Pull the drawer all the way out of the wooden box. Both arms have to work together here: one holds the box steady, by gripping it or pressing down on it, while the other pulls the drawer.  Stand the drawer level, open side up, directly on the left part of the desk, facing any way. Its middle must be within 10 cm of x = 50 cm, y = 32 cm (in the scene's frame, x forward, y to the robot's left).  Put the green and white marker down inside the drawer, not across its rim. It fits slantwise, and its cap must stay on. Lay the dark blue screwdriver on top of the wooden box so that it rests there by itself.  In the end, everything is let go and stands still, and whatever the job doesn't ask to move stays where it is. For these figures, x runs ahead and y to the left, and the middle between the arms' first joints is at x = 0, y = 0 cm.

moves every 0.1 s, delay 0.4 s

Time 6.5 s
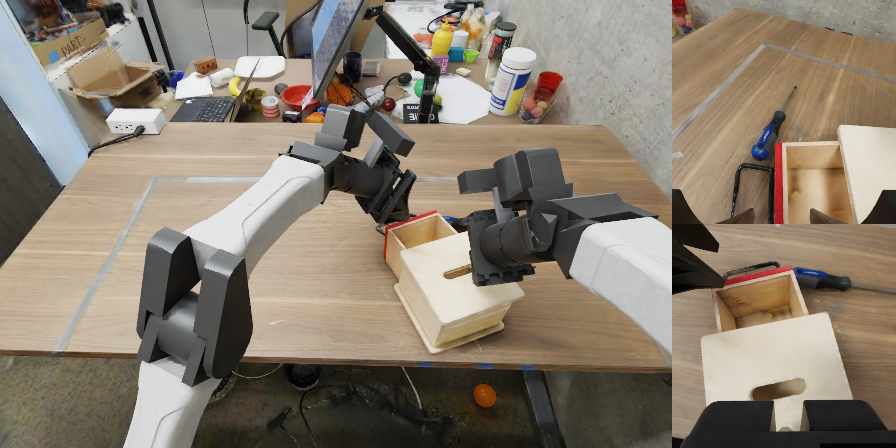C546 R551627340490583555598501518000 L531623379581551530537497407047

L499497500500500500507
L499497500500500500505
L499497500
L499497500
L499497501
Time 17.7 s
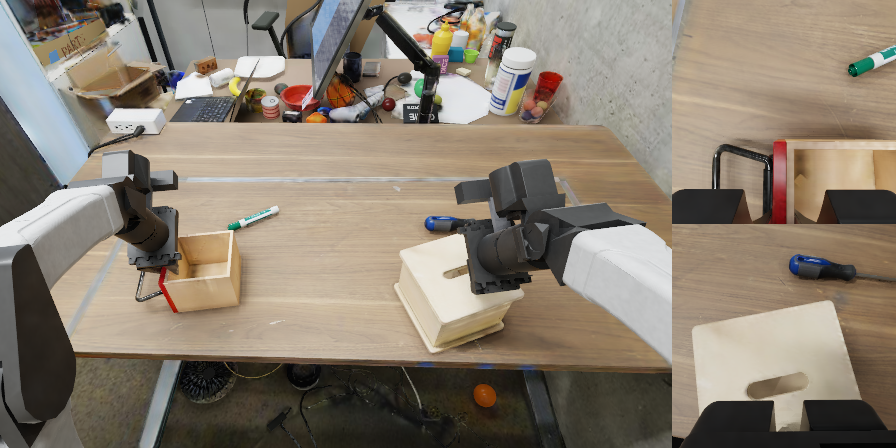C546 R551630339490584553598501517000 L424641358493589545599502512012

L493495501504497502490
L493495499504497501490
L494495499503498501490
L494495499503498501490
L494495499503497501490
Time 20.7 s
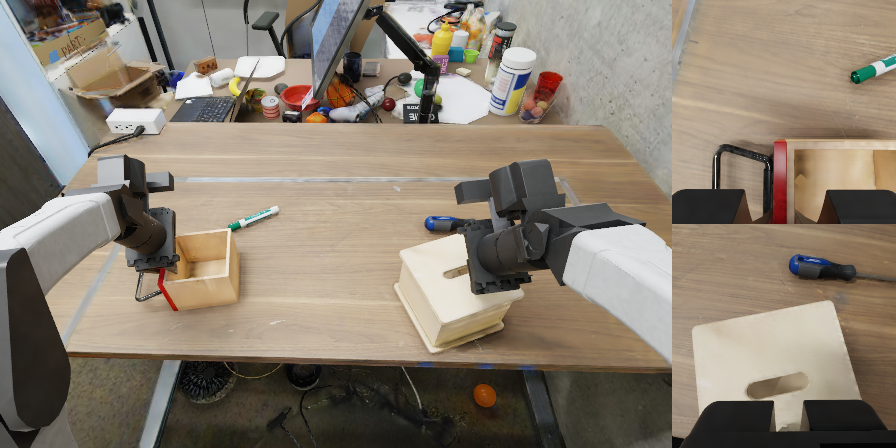C546 R551630339490584553598501517000 L423641359492587548599502513012

R505466526509483500510 L501490499500501499500
R504478530508479499511 L501481498500503499500
R502484533507477499517 L502466498501505499500
R501483533508478500509 L503453499502507499500
R500479531510479500507 L505446499502509499500
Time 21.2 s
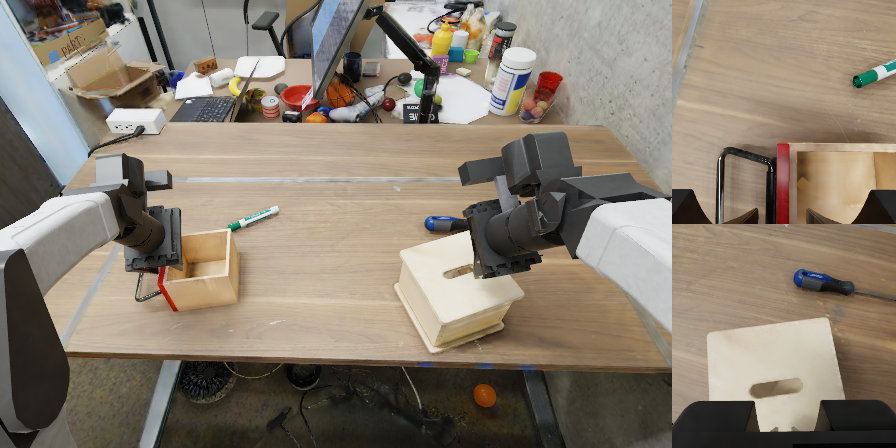C546 R553622341486584553597500525013 L422640359491586550599502514041

R500475535511477500511 L511451504503516498500
R501474540512475500511 L517462508503522497500
R502475544512473500518 L522483514502526497500
R503477542512472500509 L526500518502528497500
R502482539511471500516 L528512523502529498500
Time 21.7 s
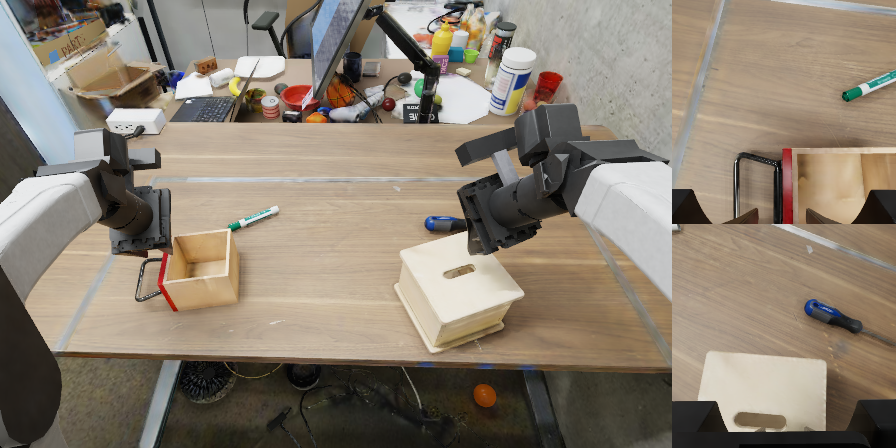C546 R554619351475582551588498547035 L421627361492584554599503511040

R501486537511471500508 L529521527502530498500
R500500533510473500510 L528520530503529498500
R499512529510475500500 L529515532505528498500
R499516522508479500500 L526508529506525498500
R499520522508481500500 L524506528507523499504
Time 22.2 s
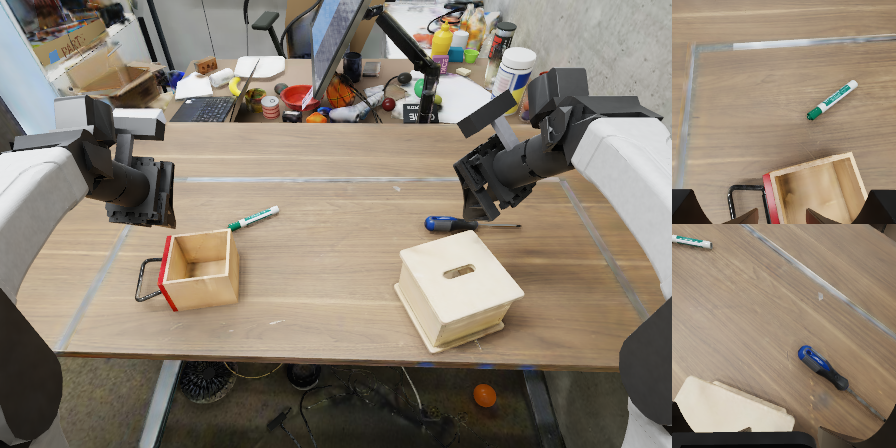C546 R556615369459577549571493570061 L425618367507579561599502487040

R500519525510483500500 L524508526507522499500
R501520526511484500500 L524511526506522498500
R503522528512485500500 L525515526505523498500
R503523531513485500500 L526517527505523498500
R504522533514486500500 L526518525505523498500
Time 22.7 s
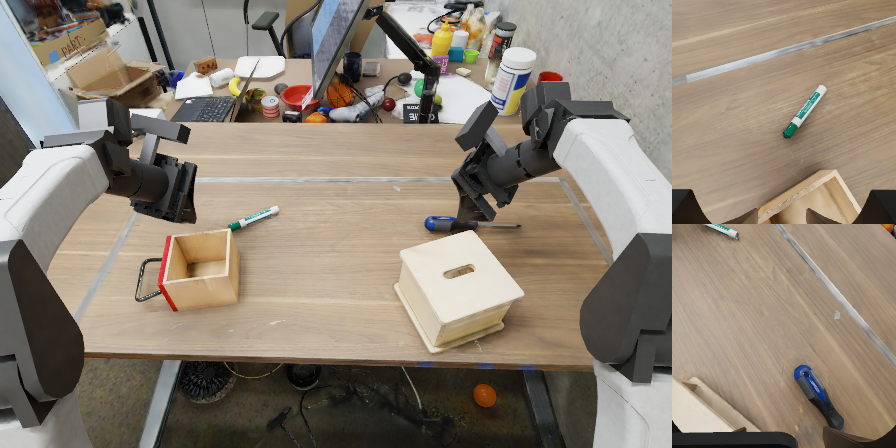C546 R557626378447575539551491586066 L431622376524575561592502462042

R505532532512487498500 L529523526506525498500
R505534525508488498500 L530528527506526498500
R505527516505491498500 L526525521504522498500
R501515509504494499500 L524526518504520498500
R499499504504496500500 L523524515503519498500
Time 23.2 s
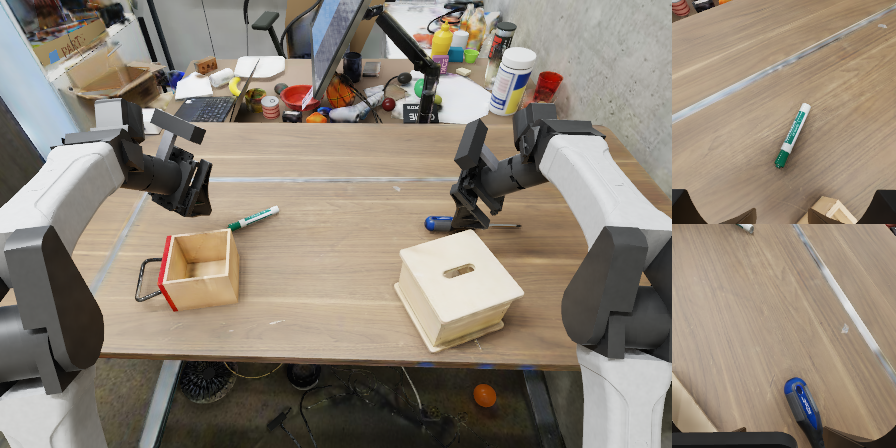C546 R557636386439571536536484592067 L436625384537570561582505443044

R499490504505497500500 L522522514503518498500
R498489505505498500500 L522523512502516498500
R498489505504498500500 L521524506500514498500
R498489505504498500500 L520523503499512498500
R499489505504499500500 L518521502498511498500
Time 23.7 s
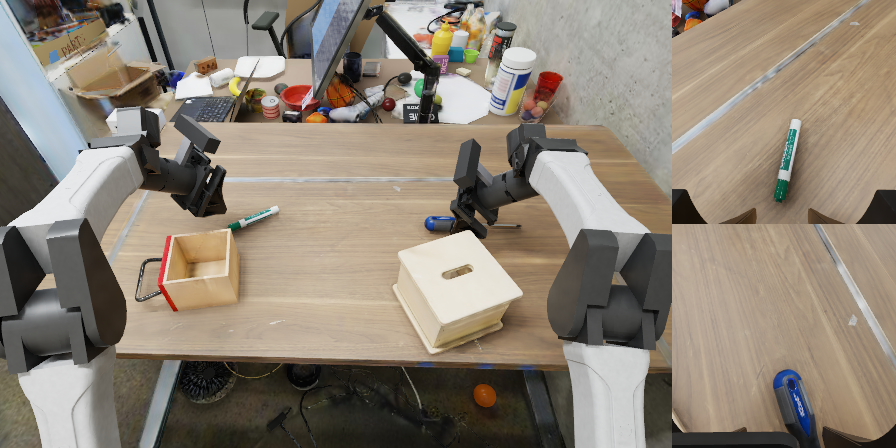C546 R559647390438571533529482594066 L440631393550566557569510428044

R499490505504499500500 L518520502498511498500
R499490506505499500500 L517521502498510498500
R499490506505499500500 L518522501498510498500
R499490506505499500500 L517522499497509498500
R499490506505499500500 L516520498496507498500
